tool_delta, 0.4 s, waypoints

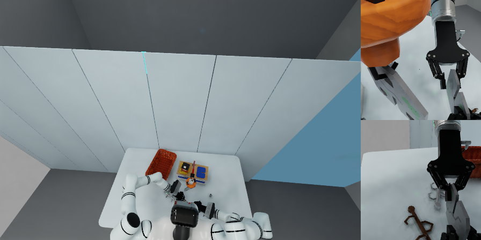R 115 1260 266, -79 51 35, 41 0 91, 22. L 53 1245 292, 64 71 -29, -41 0 -91, 5. Camera 1340, 1 73 68, 100 -2 0

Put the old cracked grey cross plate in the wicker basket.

R500502459500500500501 L492509452500500500495
